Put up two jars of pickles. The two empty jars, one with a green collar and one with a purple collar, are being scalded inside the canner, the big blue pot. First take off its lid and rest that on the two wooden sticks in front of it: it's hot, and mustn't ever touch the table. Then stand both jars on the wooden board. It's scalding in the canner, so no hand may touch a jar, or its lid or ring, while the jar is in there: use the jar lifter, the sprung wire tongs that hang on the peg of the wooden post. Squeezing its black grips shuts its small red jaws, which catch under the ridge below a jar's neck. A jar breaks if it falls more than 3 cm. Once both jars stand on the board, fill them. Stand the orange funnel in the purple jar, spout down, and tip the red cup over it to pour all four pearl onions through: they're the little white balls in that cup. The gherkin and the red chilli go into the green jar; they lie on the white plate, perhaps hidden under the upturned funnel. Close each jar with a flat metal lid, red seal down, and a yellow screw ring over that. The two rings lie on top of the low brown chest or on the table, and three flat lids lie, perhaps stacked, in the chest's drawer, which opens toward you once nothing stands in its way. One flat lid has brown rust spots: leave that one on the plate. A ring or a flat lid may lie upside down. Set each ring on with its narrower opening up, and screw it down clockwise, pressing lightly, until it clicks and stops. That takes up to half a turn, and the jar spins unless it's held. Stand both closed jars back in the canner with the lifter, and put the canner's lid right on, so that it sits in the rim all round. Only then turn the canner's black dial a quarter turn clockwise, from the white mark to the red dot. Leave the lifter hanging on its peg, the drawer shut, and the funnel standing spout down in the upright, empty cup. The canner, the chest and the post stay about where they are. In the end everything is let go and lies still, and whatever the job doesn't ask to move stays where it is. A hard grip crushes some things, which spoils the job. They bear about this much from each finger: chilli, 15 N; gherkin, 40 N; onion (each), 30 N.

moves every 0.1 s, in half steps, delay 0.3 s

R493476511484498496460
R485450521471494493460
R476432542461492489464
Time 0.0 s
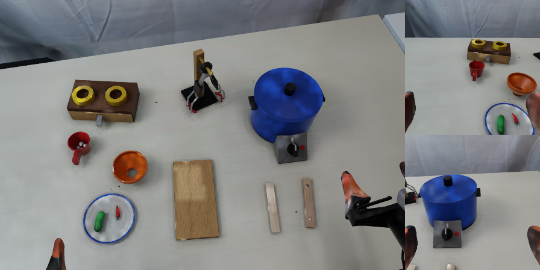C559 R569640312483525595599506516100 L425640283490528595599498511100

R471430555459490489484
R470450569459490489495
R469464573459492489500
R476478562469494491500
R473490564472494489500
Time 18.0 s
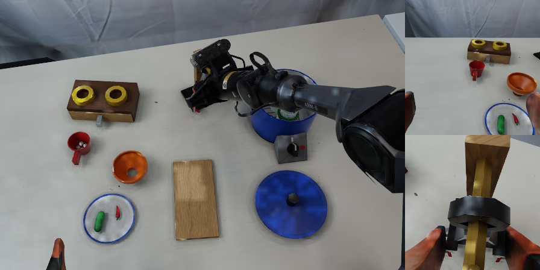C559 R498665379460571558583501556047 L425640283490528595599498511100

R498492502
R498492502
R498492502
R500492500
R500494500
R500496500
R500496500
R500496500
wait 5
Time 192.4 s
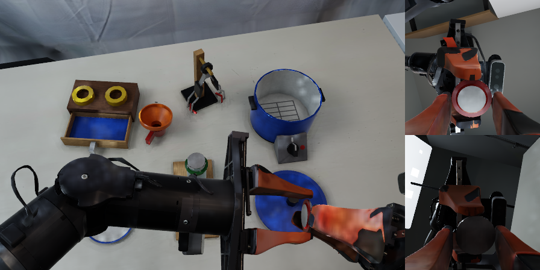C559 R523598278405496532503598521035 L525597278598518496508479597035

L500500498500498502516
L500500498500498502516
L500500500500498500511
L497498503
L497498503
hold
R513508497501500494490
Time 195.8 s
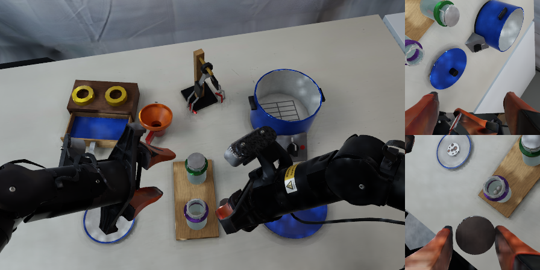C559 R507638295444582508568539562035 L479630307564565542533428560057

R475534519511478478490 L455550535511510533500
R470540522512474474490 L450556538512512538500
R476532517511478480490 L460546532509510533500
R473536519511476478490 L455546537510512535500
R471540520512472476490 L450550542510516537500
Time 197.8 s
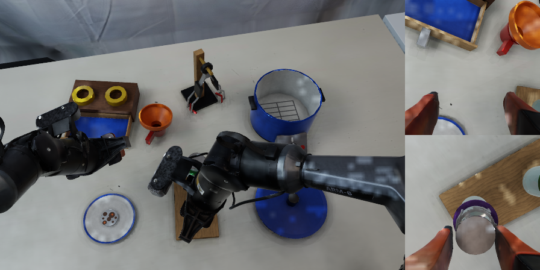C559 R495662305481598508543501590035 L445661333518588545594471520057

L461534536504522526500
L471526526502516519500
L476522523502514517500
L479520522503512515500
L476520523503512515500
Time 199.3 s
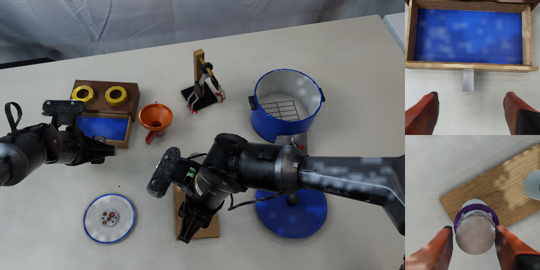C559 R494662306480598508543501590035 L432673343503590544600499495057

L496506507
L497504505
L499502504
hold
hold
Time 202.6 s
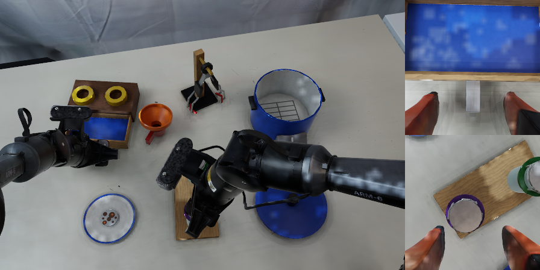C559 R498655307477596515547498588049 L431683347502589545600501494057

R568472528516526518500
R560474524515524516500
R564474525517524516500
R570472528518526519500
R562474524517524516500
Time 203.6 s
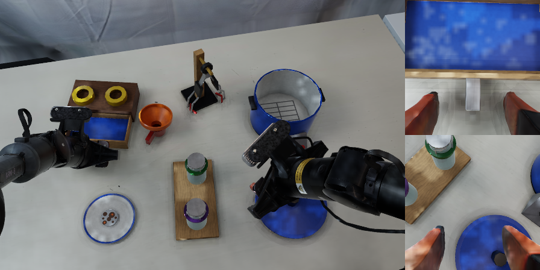C559 R527648314470586542574493567049 L431683346502589545600500494057

R563476522515522516500
R565474523517522516500
R563474522517522516500
R559476520515522516500
R536482512510514510500
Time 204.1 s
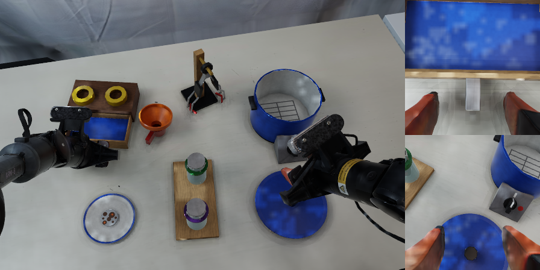C559 R540645319470577556585495552049 L431683346502589545600500494057

R529484509510510510500
R528484511510510510500
R528484511510510510500
R523484509508510508500
R519484506506508508500
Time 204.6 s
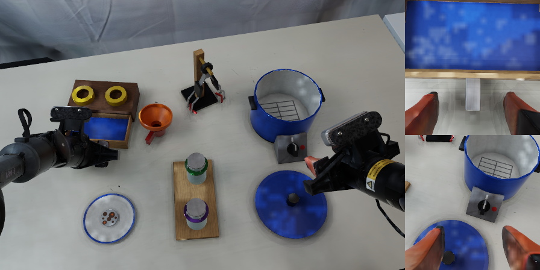C559 R550642322472570566591497542049 L431683346502589545600500494057

R517486506507506506500
R517488506507506506500
R515488505506506508500
R515486507506506508500
R509488506505504505500
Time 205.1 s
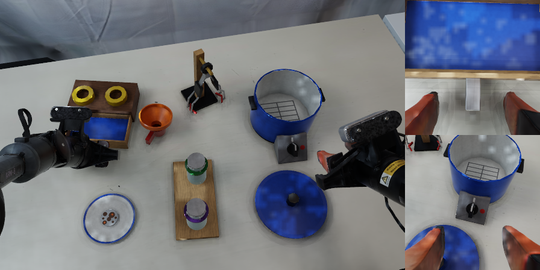C559 R555641323474567570593499536049 L431683346502589545600500494057

R503488505505502503500
R500490502
R500490502
R500492502
R500492502
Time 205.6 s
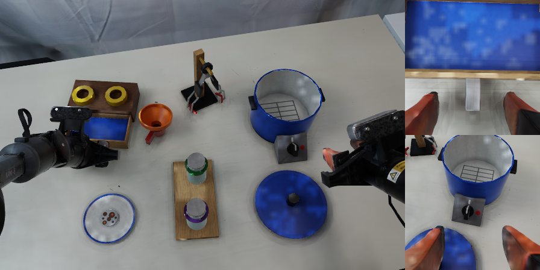C559 R557641324474565571594500534049 L431683346502589545600500494057

R500492502
R500496500
hold
hold
hold
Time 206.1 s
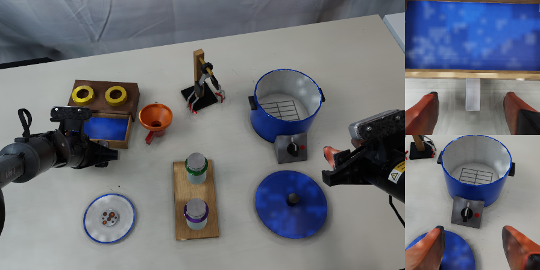C559 R557640324474564572594500533049 L431683346502589545600500494057

L501500515
L501500531
L504500556
L505500567
L505502559
L505500552
L504500546
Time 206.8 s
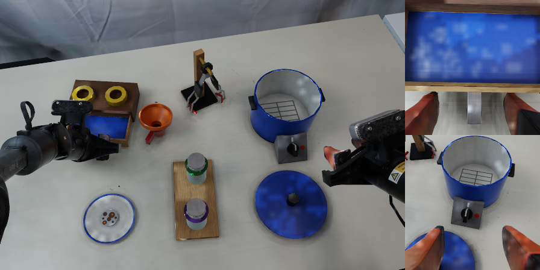C559 R557640324474564573594500533049 L431683351502589545600500494057

L505500542502500500500
L504500536
L504500530
L504500528
L504500519
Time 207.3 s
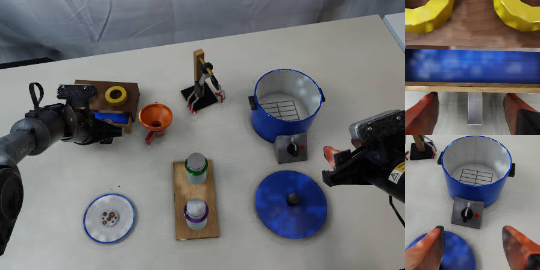C559 R557640324474564573594500533049 L432683361502589545600501494057

L504500519
L503502521
L504500526
L504500519
L503500513
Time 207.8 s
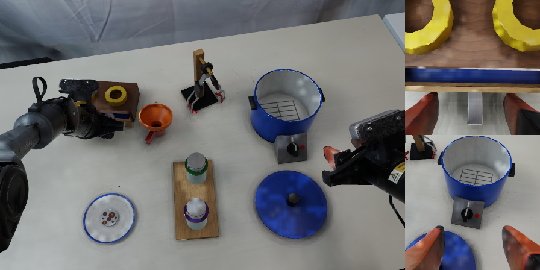C559 R557640324474564573594500533049 L432683364502589545600501494057

L502500509
L503500507
L503500507
L503500507
L503500507
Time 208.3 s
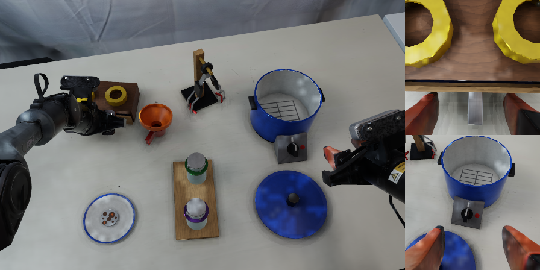C559 R557640324474564573594500533049 L432683366502589545600501494057

L503500505
hold
hold
hold
hold
hold
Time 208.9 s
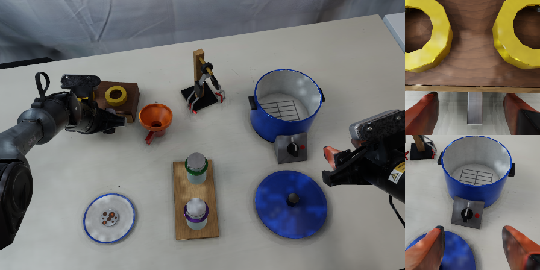C559 R557640324474564573594500533049 L432683367502589545600501494057

hold
L499482485
L498464471
L504430474496500501500
L511404486492502500500
L523412515487502501509
L529432535485502501509
L530456540485502501500
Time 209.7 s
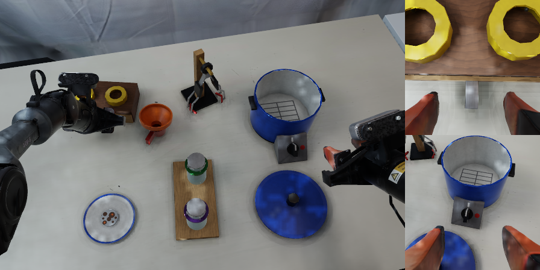C559 R557640324474564573594500533049 L433677364502590544600501494057

L523484526484502500500
L517504516484500500500
L513512515487500501500
L511514515489500502500
L509512512491500502500
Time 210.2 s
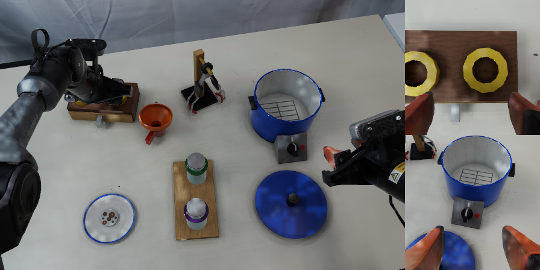C559 R557640324474564573594500533049 L439665372503593538600500492066

L508510510491500502500
L508508508494500501500
L506508508494500501500
L506508510494500501500
L505506507
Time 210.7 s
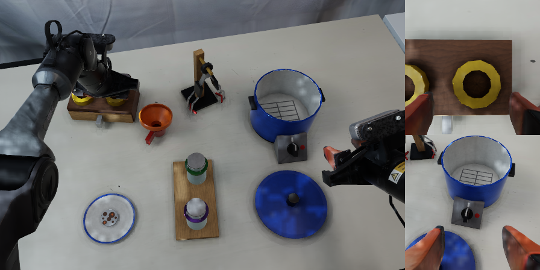C559 R557640324474564573594500533049 L441667376502595532600501492066

L502504500
L498502498
L498502498
hold
L498502498
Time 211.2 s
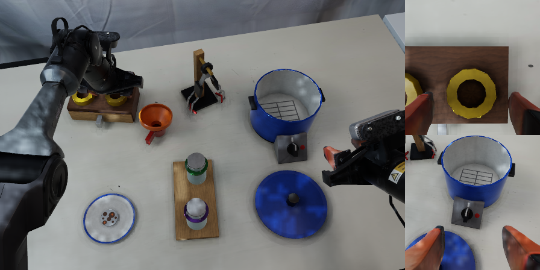C559 R557640324474564573594500533049 L443668378502595530600501492066

hold
hold
hold
hold
L500510502
L500516502
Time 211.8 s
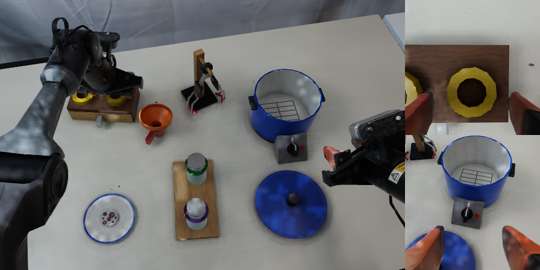C559 R557640324474564573594500533049 L443668378501596529600501492066

L501520504
L501520506
L500522508
L502520509
L502518511
L502514511
L502508509
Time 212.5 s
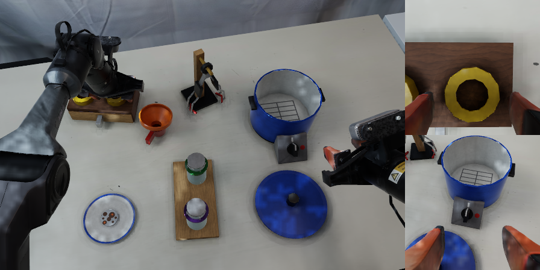C559 R557640324474564573594500533049 L442672378501596528600501492066

L500502508
L502496509
L502496509
L501496506
L501498504
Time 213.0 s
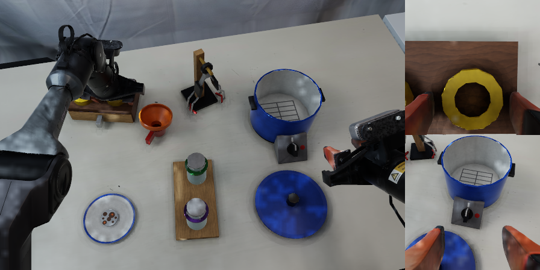C559 R557640324474564573594500533049 L442675378501596527600501492066

hold
hold
hold
L500500500500500500472
L500500500500500500472
L500500500500500500485
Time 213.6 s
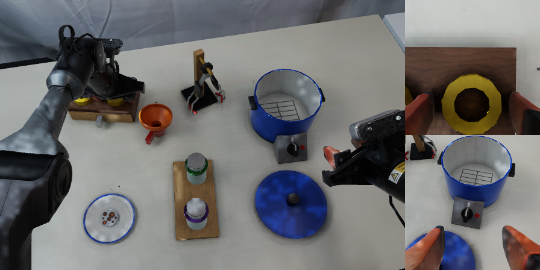C559 R557640324474564573594500533049 L443674379501596529600501492066

L500500500500500500489
L500500500500500500489
L500500500500500500489
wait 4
R497506503498490489516 L507470495500502500490
R495512505495482478516 L514442493500504500490
R495508505496482481509 L514438491
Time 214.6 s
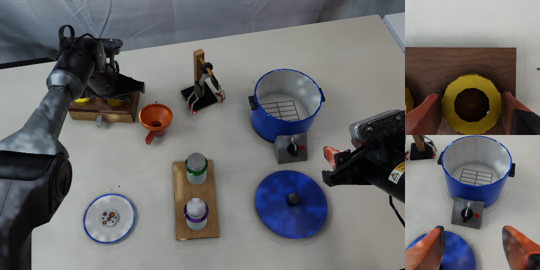C559 R557640324474564573594500533049 L443674379501596529600501492050

R495510505494482480500 L537448482500510500490
R495512503493480478500 L558468470500514500490
R495514503491480475500 L576482462498518500490
R497510503494486482500 L562490471498514500490
R497512503494486482500 L561492475500514500490
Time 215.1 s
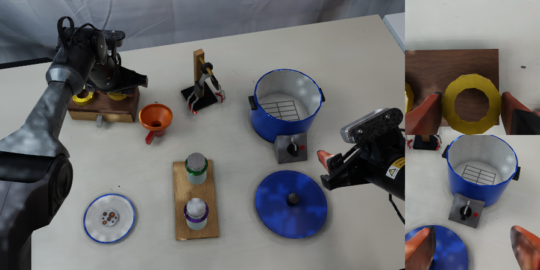C559 R557640325474567570590490543066 L446667378502596530599501489050

R497512503492482480500 L568492472502516500490
R495514503491478475500 L575492468502518498490
R495512503494482480500 L559492474502516498490
R495512503494482482500 L561492475502516498490
R497514503492480480500 L568492472502516498490
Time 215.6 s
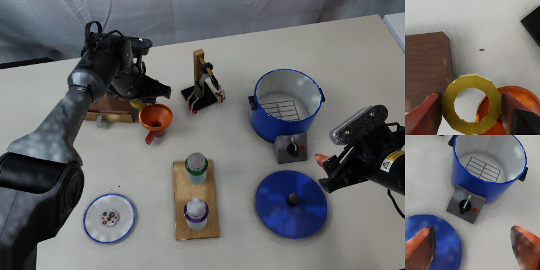C559 R556642326475572565583482553066 L460667371505596527598501479050

R497514503493476478500 L577492466502518498490
R498510502494482482500 L563492473502514498490
R496512501493482484500 L565496474502514498490
R495512503492482482500 L570502473500516498490
R495514503492476480500 L575506468500518498490
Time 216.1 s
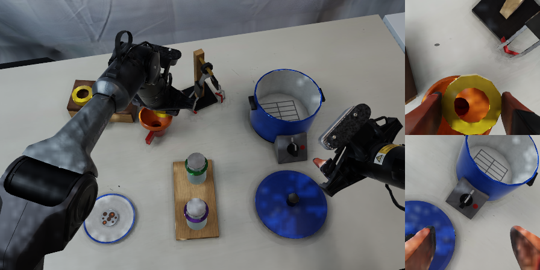C559 R555644326476576560572473564066 L474667366507596528595502468050

R495512503493482484500 L559504474500514498490
R496512501494480482500 L557518474500514498490
R496512501492480482500 L561530473500514498490
R495514503490476479500 L566542472500514498490
R498512502491480484500 L550536477498512498490
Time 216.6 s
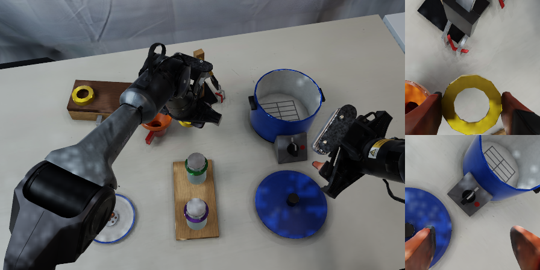C559 R555646327477580555561468573066 L488668360510596527591502458050

R498514502492478482500 L544552479498510500490
R498516502492474480500 L541566481498510500490
R497514503492474480500 L535568483498508500490
R495518503491470477500 L523562487
R493520503489464475500 L512552491
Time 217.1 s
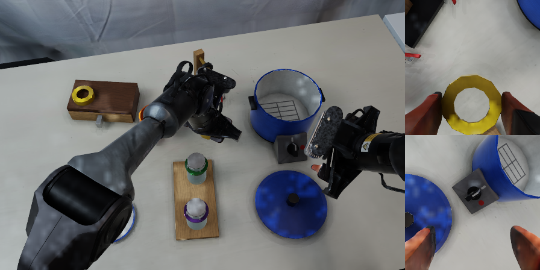C559 R554648328478585548547466582066 L499675356513595528587502451050

R493522503488460473500 L505532497
R493522503488456473500 L500518498
R495522503488456473500 L498510498
R495524503488454473500 L498506498
R495524503487454475500 L499506496
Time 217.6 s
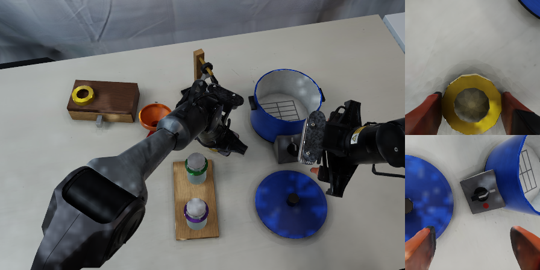C559 R552651330481590540522465591066 L503685354514595527585502448050

R495524503487454475500 L499506496
R494524501487454477500 L498506498
R494524501487454477500 L498504500
R496522501487454477500
R496522501486454478500
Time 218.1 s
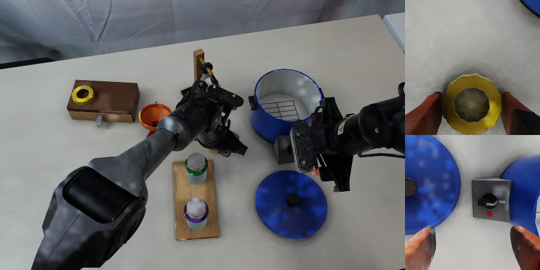C559 R550655332484594529489469594066 L503685354514595527585502448050

R500516500489468483500
R500516498489470485500
R498516498487468485500
R498516498489468487500
R498516498489466487500
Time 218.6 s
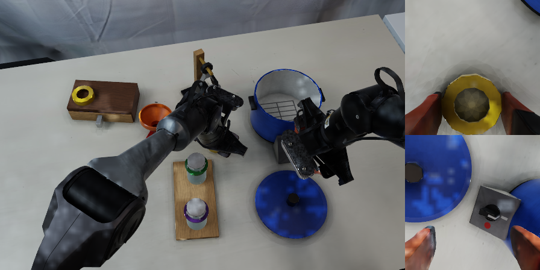C559 R548658334488597520460477589066 L503686354514595526585501448050

R498518498489466485500
R498516498489470487500
R503512497490480490500
R505506495492490492500
R505504495493494494500
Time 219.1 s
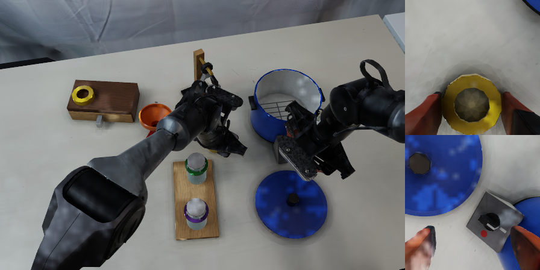C559 R546661336491599514441484579066 L503686354514595526585501448050

R505504495495496495500
R505504495495498495500
R505504495495498497500
R503504495
R503502497
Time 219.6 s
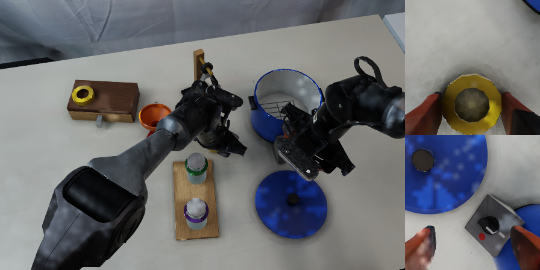C559 R546661336492599511436486576066 L503686354514595526585501448050

hold
hold
hold
hold
L500500500500500500517
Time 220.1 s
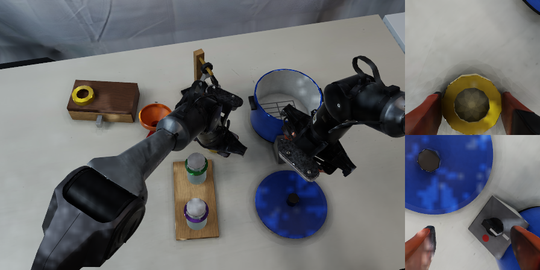C559 R546662335494599509435489575066 L503686354514595526585501448050

L500500500500500500517
L498470498502502500512
L497440495504502501500
L497430495
L490414490511508505500
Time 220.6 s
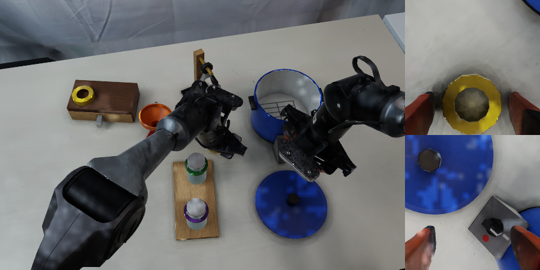C559 R546662335494599509435489575066 L503686354514595526585501448065

L485408484516514510500
L482404481522518511500
L488428489519514508500
L487432485526516510500
L484430480534518512500
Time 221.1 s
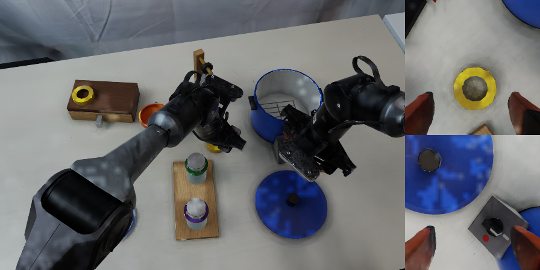C559 R546662335494599509435489575066 L501673353514594531584506445066

L479432477542522514500
L480436479547524511500
L480450481546526504500
L480460479545528500500
L481468477541532493500
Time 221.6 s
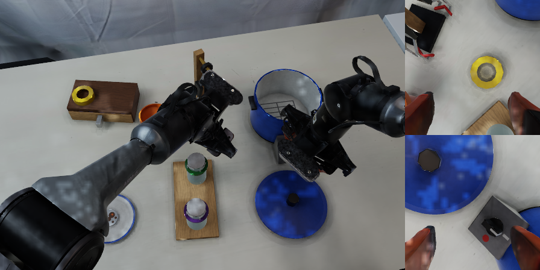C559 R546662335494599509435489575066 L496660349511588547575524438066

L483472476538534486500
R473506512498496498500 L484476478529532480500
R447510525497490497500 L486478480521530478500
R429514533497488497500 L488480481515528479500
R425514534497488497500 L490486479507526477500
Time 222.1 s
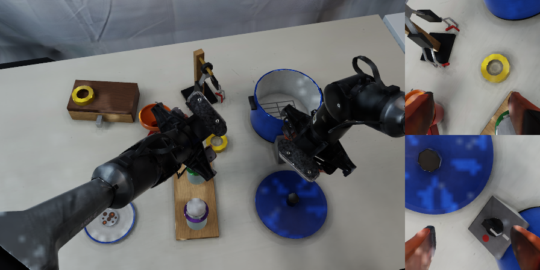C559 R546662335494599509435489575066 L492656343525572565561540432066

R423516534497488497500 L491490477501528476500
R425514532495488495500 L489494477498526473500
R427514533495488495500 L489498477496524474500
R427514533495488495500 L489502477494524474500
R427514531495486495500 L491508477491524475500
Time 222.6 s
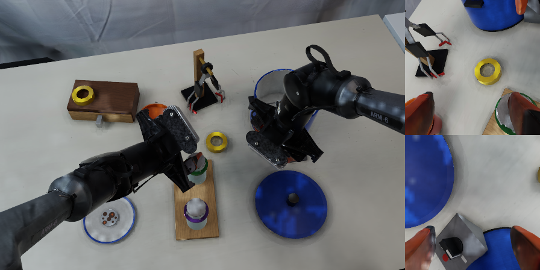C559 R531665343494600506428491569066 L488655339547563563554536424066

R427514531495486495500 L491522475489524477500
R425514530495486495500 L489530475487524477500
R427514531497486495500 L489534475486522478500
R437532527497488497500 L487546475485526474500
R448544521497490497500 L486556472485526474500
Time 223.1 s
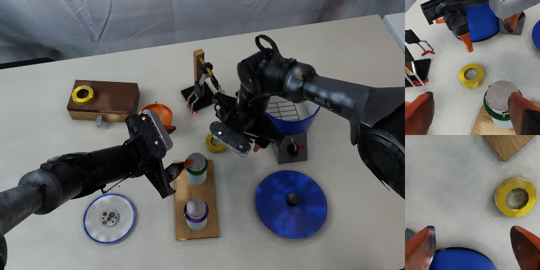C559 R515669350496600502422496562066 L485656336566555551546524415066

R464544514497492497500 L488548479491522477500
R480526506498494498500 L493540486496518481500
R492508500 L496534491500514484500
R496498499 L497532493499512487500
R498494500 L497528495498510489500
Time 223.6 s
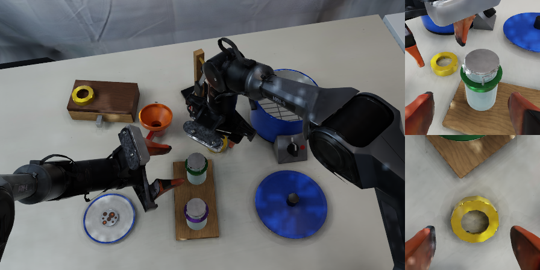C559 R503677355498600500417498556066 L482667331581547535536507407066

R498496500 L499524496500508492500
L499518496500508492500
L498516498501506494500
L498514498501506494500
L498516498501506494500
